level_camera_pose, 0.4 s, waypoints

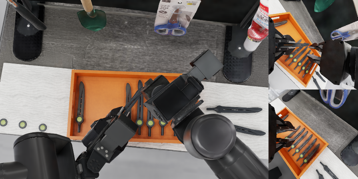R 44 840 160, -16 97 20, 63 25 -74, 27. L -31 856 117, 33 68 66, 76 21 -61, 13. Camera 950, 0 98 21, 100 0 0
R511710290484597520563525426027 L492714279533568566576521439013

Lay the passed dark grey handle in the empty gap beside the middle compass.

R526712286488597520546523414025 L490717281520568570591513461000
